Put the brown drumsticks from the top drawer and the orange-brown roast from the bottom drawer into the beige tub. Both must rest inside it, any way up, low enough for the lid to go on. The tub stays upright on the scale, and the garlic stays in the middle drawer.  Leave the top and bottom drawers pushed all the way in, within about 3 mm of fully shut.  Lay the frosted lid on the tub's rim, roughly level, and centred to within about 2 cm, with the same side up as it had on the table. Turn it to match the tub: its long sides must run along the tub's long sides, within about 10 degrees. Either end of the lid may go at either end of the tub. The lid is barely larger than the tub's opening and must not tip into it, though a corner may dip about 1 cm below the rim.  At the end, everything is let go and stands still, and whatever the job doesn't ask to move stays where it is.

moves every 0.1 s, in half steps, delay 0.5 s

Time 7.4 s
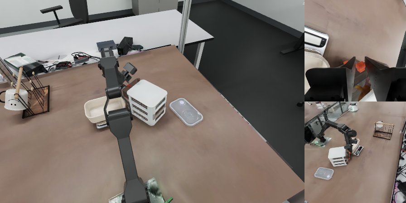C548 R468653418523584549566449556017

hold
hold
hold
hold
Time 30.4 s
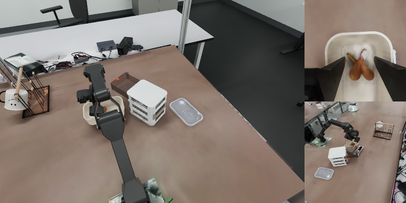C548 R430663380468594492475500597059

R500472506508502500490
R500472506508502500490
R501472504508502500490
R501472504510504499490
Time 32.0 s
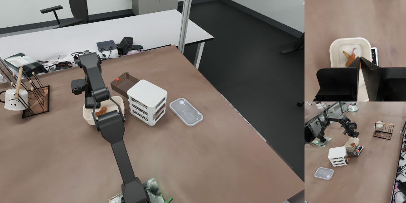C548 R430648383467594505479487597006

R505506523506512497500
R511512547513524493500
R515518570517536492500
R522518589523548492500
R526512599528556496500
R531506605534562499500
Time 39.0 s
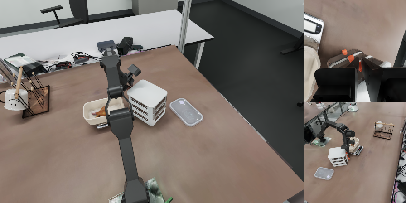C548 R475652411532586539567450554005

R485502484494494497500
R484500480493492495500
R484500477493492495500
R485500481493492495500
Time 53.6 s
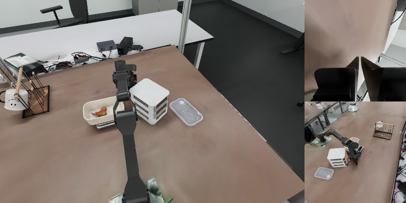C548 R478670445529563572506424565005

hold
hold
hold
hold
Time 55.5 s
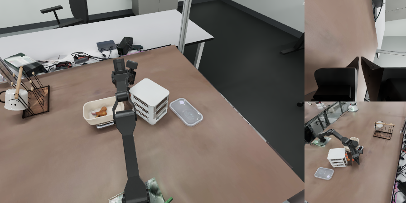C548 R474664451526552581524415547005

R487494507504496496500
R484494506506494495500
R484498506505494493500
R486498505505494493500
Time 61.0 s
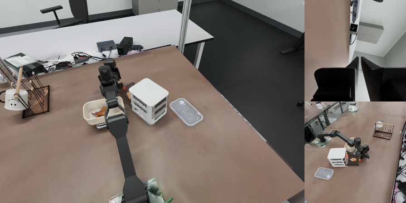C548 R449657459511514598483403516005

R495468494501498507500
R495470494501498507500
R497474494498498507500
R502474493497500508500
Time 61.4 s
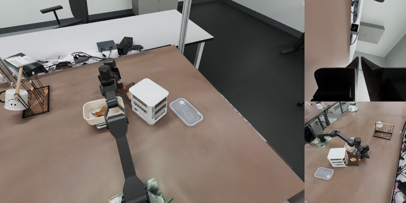C548 R449656458511515598483403517005

R510482491494502511500
R516488488492504512500
R523498487488504511500
R527504488487504512500
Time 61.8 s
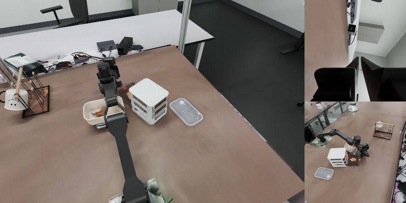C548 R448652457509516598488402517005

R526504490487504512500
R525504488487506512500
R519500491491504508500
R519502491493504510500
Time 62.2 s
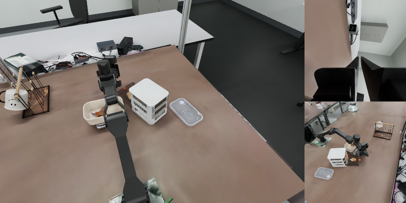C548 R452651455511525596496403525005

R523504490490504512500
R525504488487504512500
R527504488487506512500
R519500491491504508500
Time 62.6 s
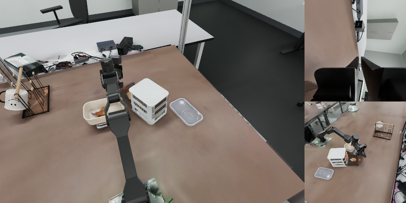C548 R456652453512533593504406533005

R517500492493504510500
R516500491491504508500
R519500491491504508500
R517498492491504508500
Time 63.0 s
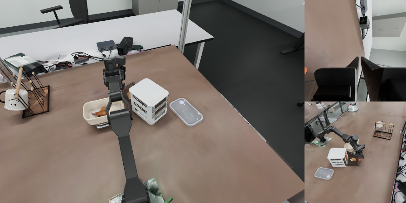C548 R462655450513543589513410542005

R514498495494502508500
R514498495494502508500
R510498496497502506500
R510496496497502506500
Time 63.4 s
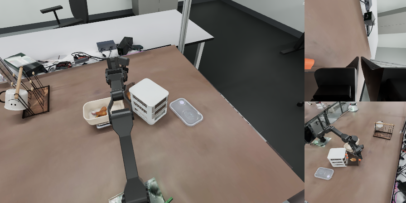C548 R464656448513550586518414547005

R511496498496502504500
R510496496496502504500
R509496498498502504500
R509498498498502504500
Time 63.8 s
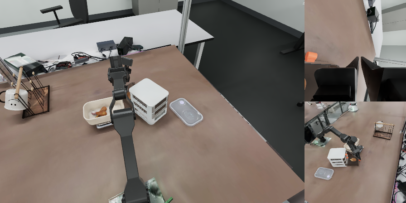C548 R467657447512555583524417551005

R507496496496502504500
R507494496
R506496497498500504500
R507498499497500506500
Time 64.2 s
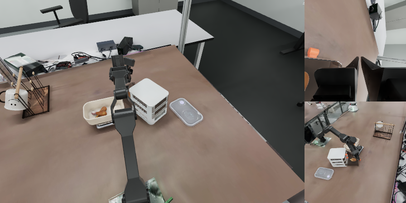C548 R469658446512558581527420553005

R507494499497502506500
R509496498
R506496497497502503500
R506496497
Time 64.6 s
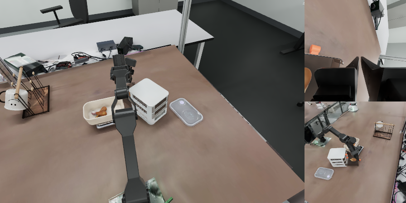C548 R471658445512560579529422555005

R506492500498500504500
R503494500
R501492501
R499494501
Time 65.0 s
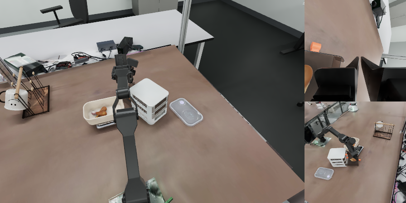C548 R472659444512563576532425557005

R501492501
R501492501
R499492501
hold
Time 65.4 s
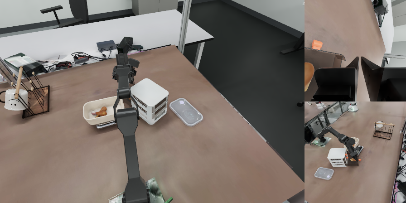C548 R473660444510565576534426558005

hold
hold
hold
R503510506
R504522510499500501500
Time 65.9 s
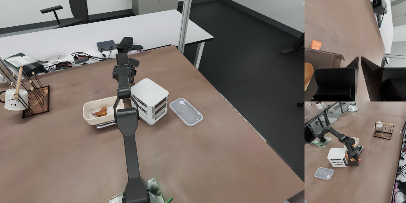C548 R473659444510564576534426558005

R507528513
R507530513498498504500
R505528514
R502516509
R503512506
R503514506
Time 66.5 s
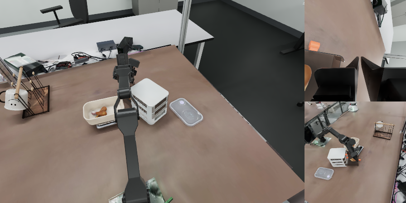C548 R474662445511564576534426558005

R501516507499500501500
R501520504
R501514504
R500510503
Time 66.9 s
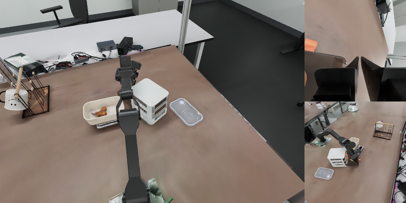C548 R475666447509565576535427558005

R497508503
R500508503
R497506503500498500500
R497506503500496500500
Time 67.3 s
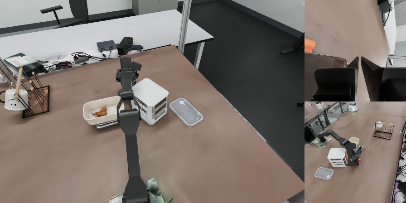C548 R475669448509565576535427559005

R493502504503492500500
R487502507504490499500
R487502507504490499500
R487502507503490497500
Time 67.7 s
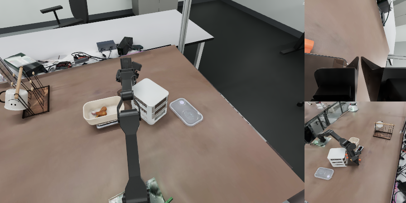C548 R475668449508564576535426558005

R487502507503490497500
R486500508504490499500
R488500508504490499500
R487502507504488499500
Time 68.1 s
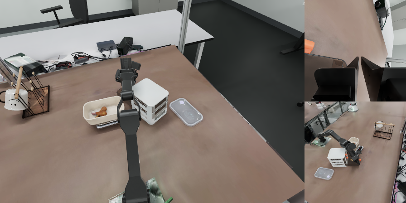C548 R473667450504561579532425557005

R486504505503486497500
R484504504504486496500
R490504501502492496500
R490506501500492497500
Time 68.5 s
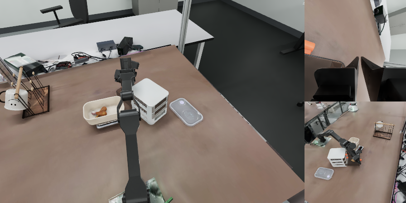C548 R470666452499559581528422557005

R490504501500490497500
R489504500502492496500
R487506501503492497500
R490506501501492499500
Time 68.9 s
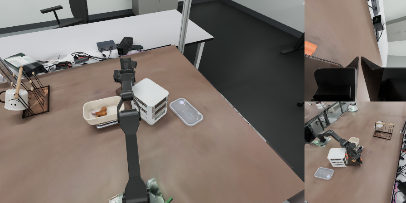C548 R468665453493556583521420556005

R489506500500490497500
R492506500500492497500
R493506501500494497500
R493504501503492497500
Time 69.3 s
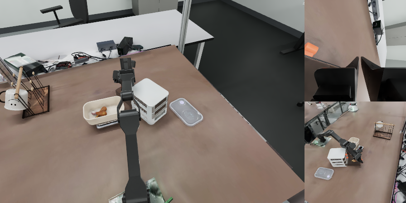C548 R466665453490555583517419556005

R490506501503492497500
R492508500500492497500
R492508500500494497500
R492506500500492497500
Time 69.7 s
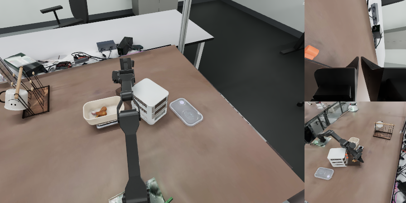C548 R464665454486554583513418555005

R489506500500492497500
R490506501500492497500
R497508500
R500506500
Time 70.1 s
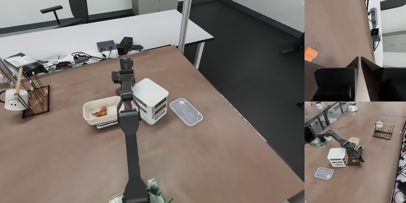C548 R462664454482552583509416554005

R499508499
R500508500
R500510500
R500508500
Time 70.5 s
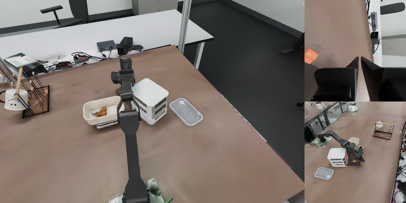C548 R461664454479551583505416554005

R500504500
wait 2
R513502502500512503500
R524500505503524506500
R527500505503526506500
R524500502500524506500
R522498504500522506500
R521496505501522504500
R520500504501518504500
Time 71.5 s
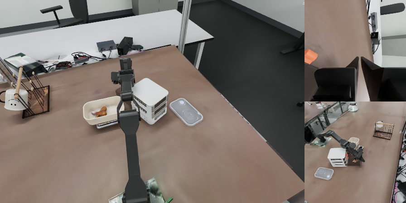C548 R463664455484551585510416553005

R517498501501516504500
R516498499501516504500
R514496498503514503500
R513498499501514501500
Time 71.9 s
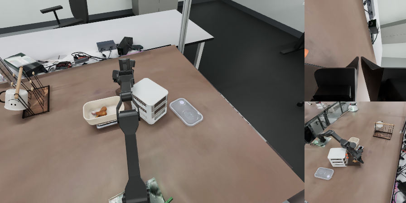C548 R467664455496550587521416549005

R510498499501512501500
R513498499501510501500
R509498498501508501500
R507498499501508501500
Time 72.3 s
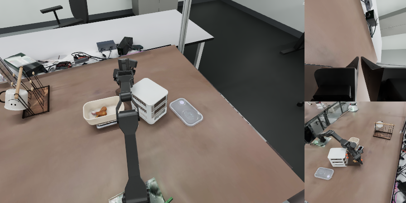C548 R470664456505549587528416546005

R510498499501510501500
R511498500500510503500
R511498500501510504500
R510498499503510503500
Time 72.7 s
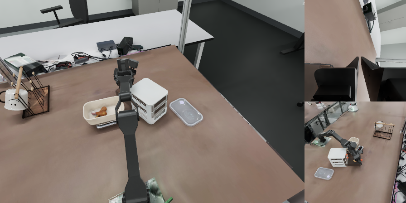C548 R472664455510548587532415543005

R511498498501510501500
R511498498501510501500
R510498499501510501500
R506500500501506501500
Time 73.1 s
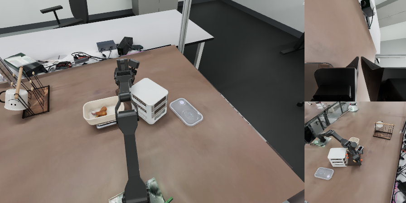C548 R474663455515548586536416541005

R504498502
hold
hold
hold
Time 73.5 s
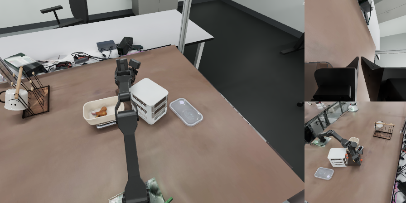C548 R476663455522547586539416536005

R503490494498502504507
R503480489495502507507
R505482490497502506500
R500482489497502508507
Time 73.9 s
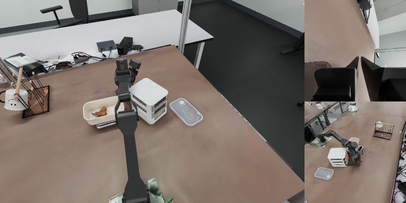C548 R476663455522547586540415536005

R501474486495502513508
R494480481491504519511
R488488478489504524505
R484496477490504525511
R484498477492506524507
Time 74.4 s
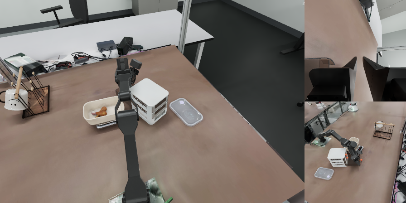C548 R477662453521551583544419538015

R485498481494504520500
R484500480492504521505
R484500480491504522506
R487500480489504521500
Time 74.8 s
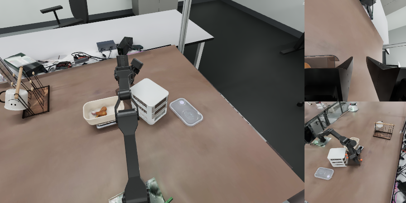C548 R475661448516560578556429543029

R487498482491504519506
R485498484492504518506
R486496485494502517500
R491494487495502515500
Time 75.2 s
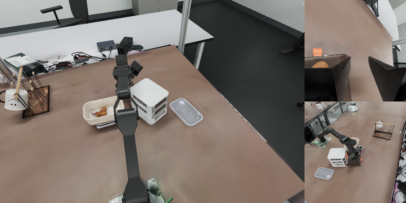C548 R472663444510567573568441545040

R492496488495502513507
R492494491495504513507
R492494491495502510500
R492492491497502511500
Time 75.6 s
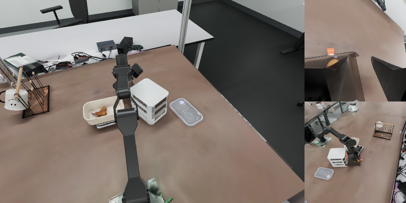C548 R469664440504573568576453546047

R493496493497502508500
R493496493497502508500
R497492497498502507500
R494494497498500507508
